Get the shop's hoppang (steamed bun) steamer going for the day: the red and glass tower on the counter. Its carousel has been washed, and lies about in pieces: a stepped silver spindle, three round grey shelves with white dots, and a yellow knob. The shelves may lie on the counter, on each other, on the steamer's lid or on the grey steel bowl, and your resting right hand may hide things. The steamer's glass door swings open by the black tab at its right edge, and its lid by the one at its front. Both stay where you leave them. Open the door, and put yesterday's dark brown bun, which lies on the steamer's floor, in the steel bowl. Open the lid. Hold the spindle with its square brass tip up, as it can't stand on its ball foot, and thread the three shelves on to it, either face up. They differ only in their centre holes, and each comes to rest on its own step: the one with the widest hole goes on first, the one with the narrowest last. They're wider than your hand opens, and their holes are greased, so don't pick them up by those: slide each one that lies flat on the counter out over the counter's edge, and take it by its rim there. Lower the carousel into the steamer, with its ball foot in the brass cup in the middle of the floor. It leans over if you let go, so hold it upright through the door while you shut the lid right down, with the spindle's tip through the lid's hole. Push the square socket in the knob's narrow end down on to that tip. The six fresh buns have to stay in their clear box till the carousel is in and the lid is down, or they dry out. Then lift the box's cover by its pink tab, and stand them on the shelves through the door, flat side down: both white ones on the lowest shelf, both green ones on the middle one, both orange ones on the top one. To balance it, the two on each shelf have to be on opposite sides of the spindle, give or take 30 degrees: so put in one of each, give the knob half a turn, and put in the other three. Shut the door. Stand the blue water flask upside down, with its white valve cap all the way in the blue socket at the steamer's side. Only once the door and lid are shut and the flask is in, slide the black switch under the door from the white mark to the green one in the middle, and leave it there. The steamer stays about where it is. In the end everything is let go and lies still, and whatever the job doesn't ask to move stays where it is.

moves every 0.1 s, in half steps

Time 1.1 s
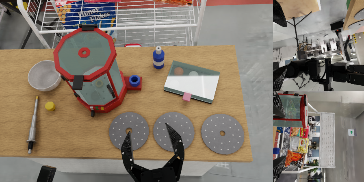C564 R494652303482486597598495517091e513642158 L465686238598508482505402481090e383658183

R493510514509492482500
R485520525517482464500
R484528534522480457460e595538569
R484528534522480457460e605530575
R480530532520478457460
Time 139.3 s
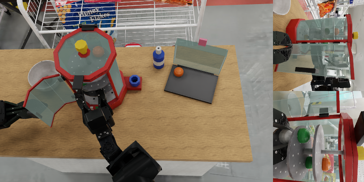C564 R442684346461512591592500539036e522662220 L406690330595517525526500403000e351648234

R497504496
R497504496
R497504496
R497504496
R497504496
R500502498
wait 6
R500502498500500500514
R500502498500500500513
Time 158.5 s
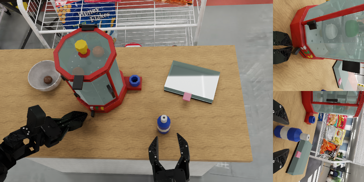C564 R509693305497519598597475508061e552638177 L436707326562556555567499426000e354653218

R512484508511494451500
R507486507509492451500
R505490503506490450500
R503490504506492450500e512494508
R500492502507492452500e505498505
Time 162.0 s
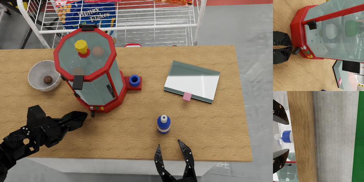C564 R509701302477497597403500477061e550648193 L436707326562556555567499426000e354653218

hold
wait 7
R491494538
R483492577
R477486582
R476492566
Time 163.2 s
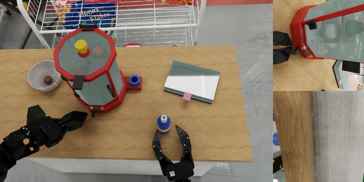C564 R508700315477497597403501477061e549650198 L436707326562556555567499426000e354653218

R484498534500498502466
R492500510500500502466
R495506497498500500473
R493504497498500500486
R495504497498498500486
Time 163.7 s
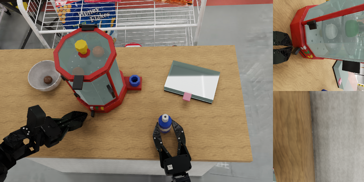C564 R507699318477496597403500477043e548651200 L436707326562556555567499426000e354653218

R495504497500498500486
R495504497
R495504497
R490458502498500511490
R485412507496500519490
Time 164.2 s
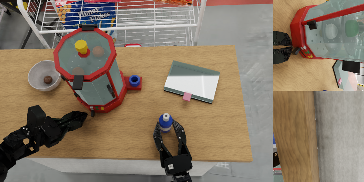C564 R507698318478497597403498478043e550650200 L436707326562556555567499426000e354653218

R471416516495500538490
R465450521492500551490
R469478518486500554490
R477478519486500552490
R481486516484498552490e495502493
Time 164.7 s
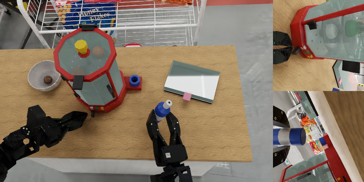C564 R502686323480499598414453482043e553647199 L436707326562556555567499426000e354653218

R482490514481496551490e498500492
R488496513481498551490
R488498511481498549490
R487504509479496549490
R488502511479494549490
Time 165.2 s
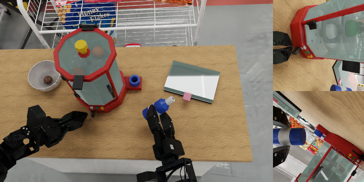C564 R500688327476508597445417494043e554646199 L436707326562556555567499426000e354653218

R486502511479496549490
R484500511481496549490
R478498514481494549490
R479496518481496549490
R474484523483496550490
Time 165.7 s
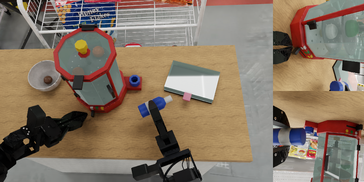C564 R496690330468515594487401511043e556645201 L436707326562556555567499426000e354653218

R470482524485496550490
R471476530485498550490
R474476532485498550490
R474468536486498552490
R477468539486500552490
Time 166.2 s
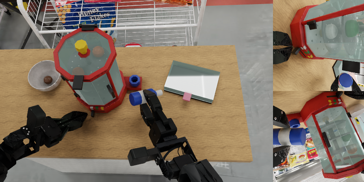C564 R489685337460512591533409526043e553648205 L436707326562556555567499426000e354653218

R479464539488502551490
R481464538488502551490
R485466538488500551490
R487466539486502552490
R491472536483502550490
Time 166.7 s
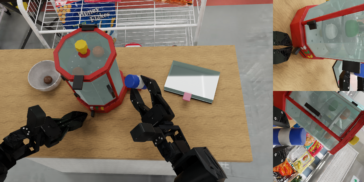C564 R486679346458505591567435535043e546654209 L436707326562556555567499426000e354653218

R488474533485502550490
R492482530483504550490
R491488526481504551490
R492498524479504549490
R492506520477504547490
